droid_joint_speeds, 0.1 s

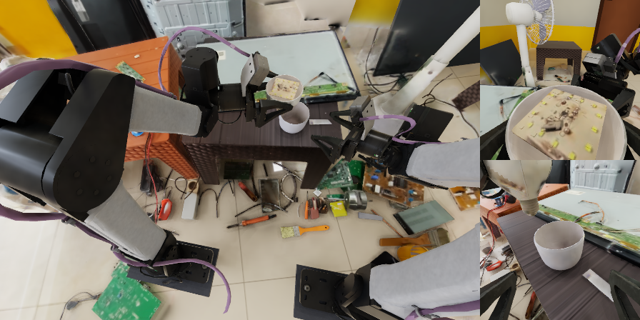R joints -14 107 39 23 -71 -37, 365 -129 64, 46 86 -23, 86 -49 -10, 89. L joints -8 105 47 46 66 9, 382 -11 151, 26 -96 -9, -96 -27 3, 78. Camera 48 -6 512, 40 15 -91, 18 -98 -9

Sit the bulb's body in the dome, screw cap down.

[0.03, -0.02, 0.03, -0.07, 0.02, -0.02, 0.00, -0.18, 0.16, 0.14, 0.08, -0.19, -0.06, 0.35]
